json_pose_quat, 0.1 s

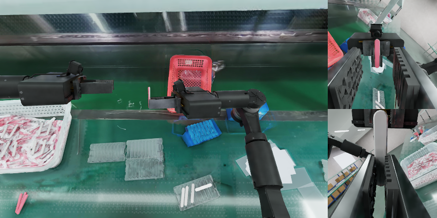R 482 -41 246, -18 97 18, 77 25 -59, 7. L 491 60 299, 12 -98 -14, -77 -19 61, 24. Camera 229 -85 619, 53 4 -84, 2 -100 -4
{"right": {"position": [0.482, -0.041, 0.246], "rotation": [0.716, -0.542, -0.337, -0.282], "gripper": 0.007}, "left": {"position": [0.491, 0.060, 0.299], "rotation": [0.570, 0.700, -0.286, 0.322], "gripper": 0.024}}

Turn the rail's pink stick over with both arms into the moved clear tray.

{"right": {"position": [0.456, -0.030, 0.228], "rotation": [0.670, -0.569, -0.407, -0.250], "gripper": 0.000}}
